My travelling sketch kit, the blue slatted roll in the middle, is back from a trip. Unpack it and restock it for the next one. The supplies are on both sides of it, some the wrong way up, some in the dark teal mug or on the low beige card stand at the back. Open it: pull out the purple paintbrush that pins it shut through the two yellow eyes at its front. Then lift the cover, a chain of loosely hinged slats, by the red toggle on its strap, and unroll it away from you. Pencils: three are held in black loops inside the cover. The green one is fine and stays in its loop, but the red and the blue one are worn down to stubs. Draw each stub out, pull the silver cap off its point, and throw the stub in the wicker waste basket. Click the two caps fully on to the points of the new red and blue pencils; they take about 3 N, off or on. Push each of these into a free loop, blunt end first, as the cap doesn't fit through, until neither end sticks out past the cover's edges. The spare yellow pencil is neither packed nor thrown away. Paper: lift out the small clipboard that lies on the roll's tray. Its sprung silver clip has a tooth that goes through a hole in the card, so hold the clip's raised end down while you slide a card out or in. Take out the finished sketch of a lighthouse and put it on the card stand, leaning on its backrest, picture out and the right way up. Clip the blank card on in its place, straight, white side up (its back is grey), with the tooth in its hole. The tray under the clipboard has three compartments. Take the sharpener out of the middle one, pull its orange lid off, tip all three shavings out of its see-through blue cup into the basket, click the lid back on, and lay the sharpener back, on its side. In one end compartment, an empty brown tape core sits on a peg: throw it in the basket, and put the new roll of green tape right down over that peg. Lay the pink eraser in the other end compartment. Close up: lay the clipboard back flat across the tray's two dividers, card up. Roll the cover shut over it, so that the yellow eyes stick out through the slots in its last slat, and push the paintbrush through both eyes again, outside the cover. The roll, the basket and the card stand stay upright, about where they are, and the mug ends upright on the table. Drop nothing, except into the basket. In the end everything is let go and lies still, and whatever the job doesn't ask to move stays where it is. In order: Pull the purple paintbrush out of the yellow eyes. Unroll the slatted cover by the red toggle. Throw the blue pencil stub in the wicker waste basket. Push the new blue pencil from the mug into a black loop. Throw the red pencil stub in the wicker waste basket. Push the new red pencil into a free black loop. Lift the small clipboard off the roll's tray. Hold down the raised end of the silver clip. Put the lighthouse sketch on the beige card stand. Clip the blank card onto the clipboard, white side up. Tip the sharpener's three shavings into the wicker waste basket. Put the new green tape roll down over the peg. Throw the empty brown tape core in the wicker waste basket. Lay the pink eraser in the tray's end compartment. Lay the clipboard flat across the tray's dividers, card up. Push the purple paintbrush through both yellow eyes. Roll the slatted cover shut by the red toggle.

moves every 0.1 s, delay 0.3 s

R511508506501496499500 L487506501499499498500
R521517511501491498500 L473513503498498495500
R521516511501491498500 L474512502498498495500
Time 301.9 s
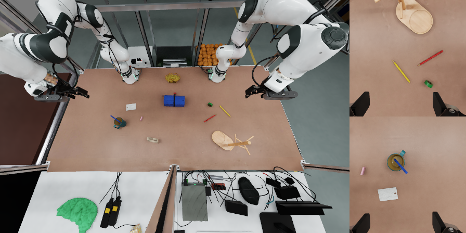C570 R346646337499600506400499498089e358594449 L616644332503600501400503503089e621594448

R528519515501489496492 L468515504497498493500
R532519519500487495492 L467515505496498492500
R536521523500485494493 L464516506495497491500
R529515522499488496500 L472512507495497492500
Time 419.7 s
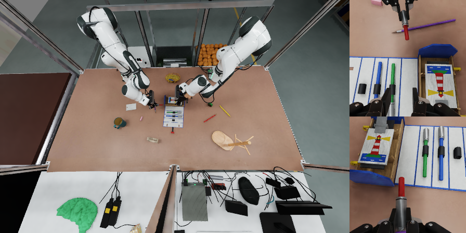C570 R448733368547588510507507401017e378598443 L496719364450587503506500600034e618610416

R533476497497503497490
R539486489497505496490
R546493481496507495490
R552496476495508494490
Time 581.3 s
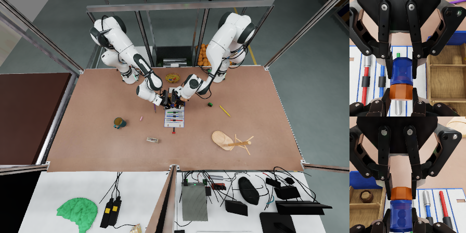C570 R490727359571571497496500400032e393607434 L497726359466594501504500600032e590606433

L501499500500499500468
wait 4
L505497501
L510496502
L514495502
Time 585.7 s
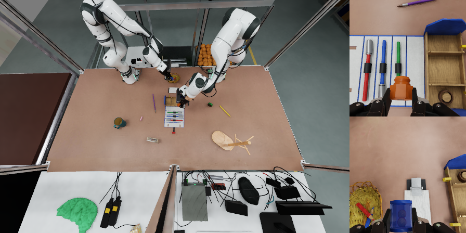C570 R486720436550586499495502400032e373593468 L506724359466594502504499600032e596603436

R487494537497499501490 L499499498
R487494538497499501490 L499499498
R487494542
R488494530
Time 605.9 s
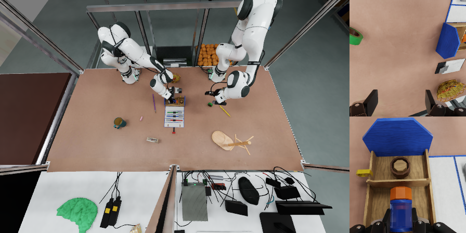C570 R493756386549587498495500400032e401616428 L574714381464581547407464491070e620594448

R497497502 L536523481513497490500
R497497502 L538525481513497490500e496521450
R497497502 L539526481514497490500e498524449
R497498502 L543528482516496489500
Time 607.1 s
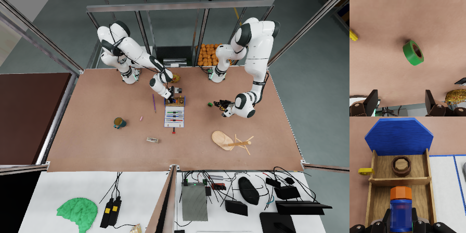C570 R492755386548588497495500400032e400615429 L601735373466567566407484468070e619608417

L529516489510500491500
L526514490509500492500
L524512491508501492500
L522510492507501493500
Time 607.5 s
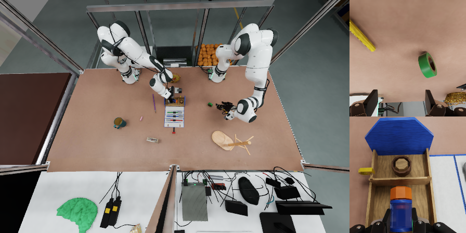C570 R492755386548588497495500400032e400615429 L607740371465563569408489463070e620615410

L522510493507501493500
L521509494507501493500
L522510494507501493500
L520509495506501493500
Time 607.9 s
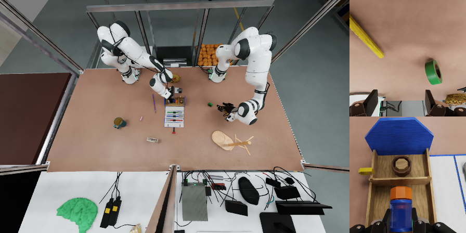C570 R492755386548588497495500400032e400615429 L609742370465561571408492462070e620618406

L518507495506502493500
L516505496505502494500
L514504496505503494500
L514504497504503494500
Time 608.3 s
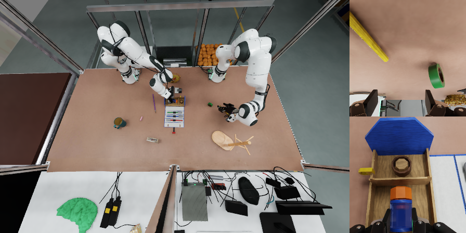C570 R492755387548588497495500400032e400615429 L611744369464560572409494460070e621620404

L514504497504502494500
L512504496503502495500
L508503496502501496500
L503502497
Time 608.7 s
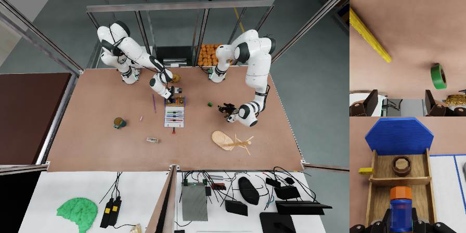C570 R492755387548588497495500400032e400615429 L613744369466559573408497461070e621621403

hold
hold
L499498501
L500498501
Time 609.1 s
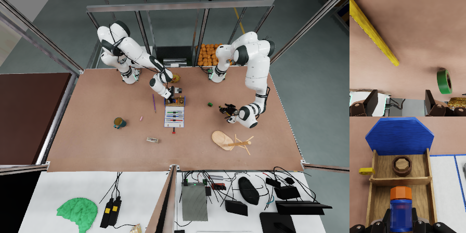C570 R492755387548588498495500400032e400615429 L615745368469558575408500461070e620623402

L501498502
L501498502
L500498502
L499498502
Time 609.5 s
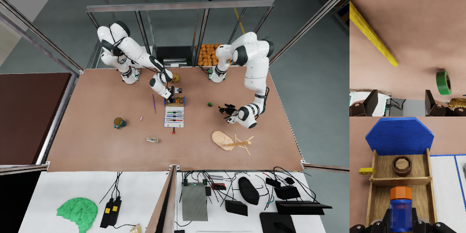C570 R492755387548588498495500400032e400615429 L615745368470559575408501462070e620624401

L499498502
L499498502
R501500499500500501514 L489490510500503502500
R501500499500500501512 L479483518501506502500
R501500499500500501512 L480484517501506502500
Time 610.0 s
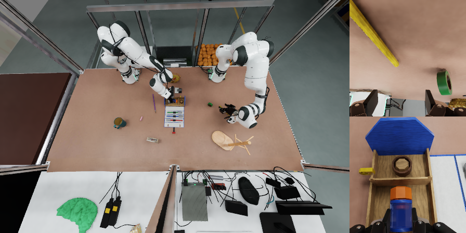C570 R492755387548588498495500400032e400615429 L615745368470559575408501462070e619623402

R501500499500500501506 L475481522500508502500
L473479525500508502500
L469476529501509502500
L476481524501507501500
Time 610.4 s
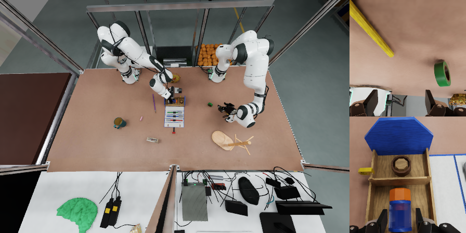C570 R492755386548588498495501400044e401615429 L610741371472557577406500466070e618620404

L475481524501508501500
L474480525501508501500
L471477527501509501500
L477482521500507500500
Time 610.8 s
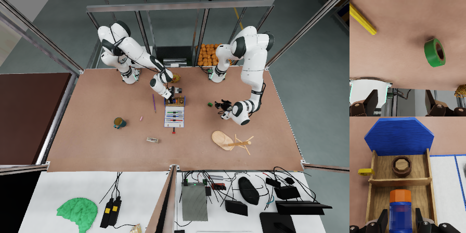C570 R493755387548588498495501400044e401615429 L602734378478555580403498474070e615616409

R499485500 L473482512500511500506
R500471501 L469482504500516500506
R499469501 L473486499500514500505
R504464503499500503500 L477494482499516499500
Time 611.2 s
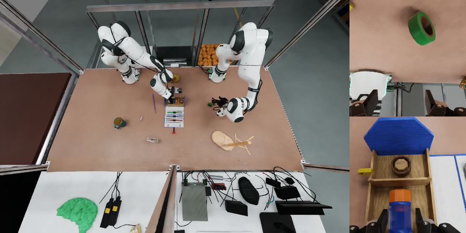C570 R493755386547588498495501400044e401614430 L595728384484554583402497483070e612612413

R506463505500500507500 L483501466499518498500
R506469507500500509500 L489505461499516498500
R512476507500500512506 L489513454500517499500e485539464
R519483504500500514506 L490520450500518499500e484546460
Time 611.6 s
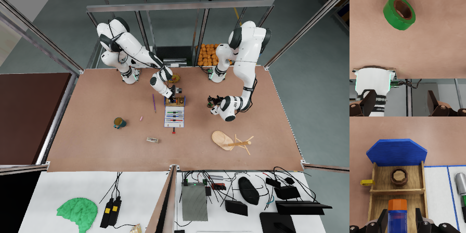C570 R496746384546589498495501400044e400611436 L588724383498555583400498499076e608613414

R525490500500500515506 L490523449501518500500
R536492496500499518500 L490530456501521501500
R544494493500499521500 L490535463501523502500
R539502491500499516500 L490542478501526503500
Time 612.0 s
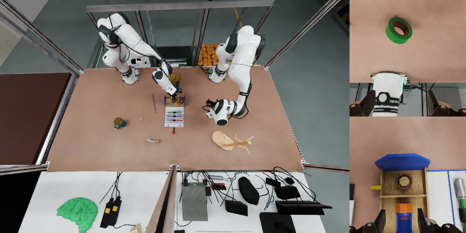C570 R499738387532595499495501400050e402608443 L586725372515557581401502516076e603619408

R532510489499499509500 L489546490501527503500
R521517489499499504500 L489546498500527503500
R511519491 L491546502500525503500
R507515493 L498540508499518504500
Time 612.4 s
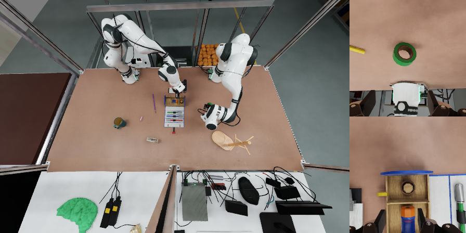C570 R506732388517599500495501400050e406611446 L585733365530557576407502536076e599628403

R507510496 L506535514499512504500
R507507498 L512530517499507504500
R506505498 L514524518500504504500
R504503499 L510516515501502504500
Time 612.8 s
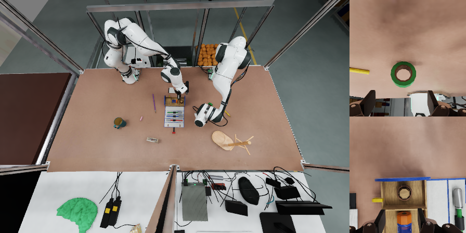C570 R508735386514599499495500400050e411615445 L583745366548558566418503556076e592631402

R502502500 L508512513501501504500
L507511510500501504500
L506511509500501504500
R499499502 L504510508500502504500
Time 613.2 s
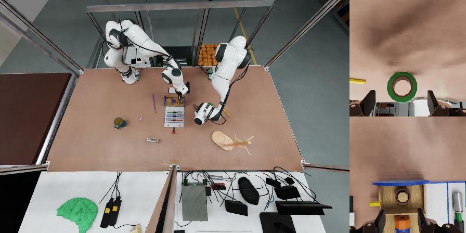C570 R510736385514599499495500400050e412616444 L587751371549557566418503558076e592631403

R499499502 L504509507500502504500
R499499502 L504509507500502504500
R499499501 L503508505500502504500
R498499501 L503508505500501504500
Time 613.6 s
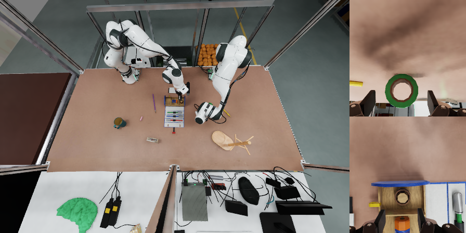C570 R510737385514599499495500400050e412617444 L588753373549557566418503558076e593630403

R498499500 L504508506500501504500
R498499500 L503507505500501503500
R498499500 L502506504500501503500
R498499500 L501505502500502503500
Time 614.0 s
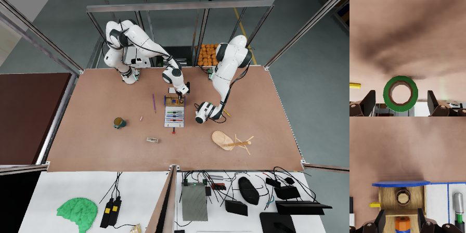C570 R510737385514599499495500400050e412617444 L589754374549557566418502558076e593630403

R498499500 L500505501500502504500
R498499500 L500505501500502504500
R498499501 L500504501500501503500
R498499501 L500502501
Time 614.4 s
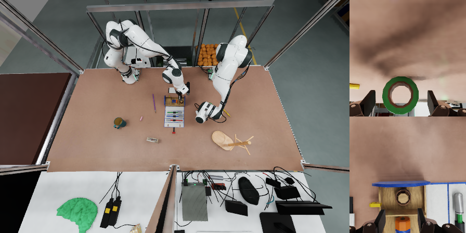C570 R510737385514599499496500400050e412617444 L589754375549557566419502558076e593630403

R499499501
R499499502
R499499502
R499498501
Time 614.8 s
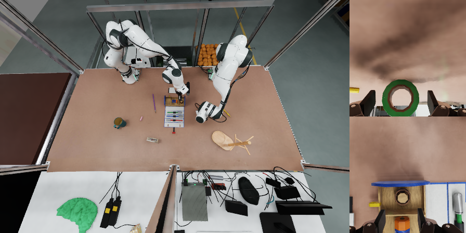C570 R510737385514599499496500400050e412617444 L590755375548558566419500559076e594629403

R499498501
R498499501
R498499501
hold
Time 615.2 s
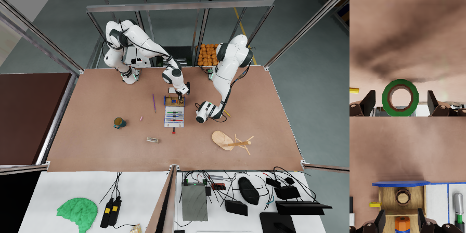C570 R510736385514599499496500400050e412617444 L590755375548558566419500559076e594629403

hold
hold
hold
hold
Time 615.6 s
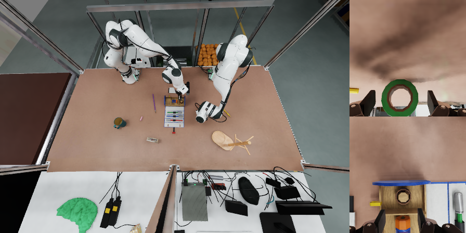C570 R510736386514599500496500400050e412616444 L590755375548558566419500559076e594629403

hold
R506511499500499499500 L500500500500500500460
R512522498 L500500500500500500460
R514534497 L500500500500500500460
R515545495 L500500500500500500460
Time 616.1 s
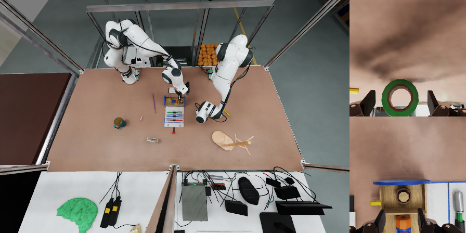C570 R509736386514599500496500400050e412616444 L590755375548558566419500559074e594629403

R515550494 L500500500500500500460
R515551493 L500500500500500500460
R515543493 L500500500500500500460
R516534492
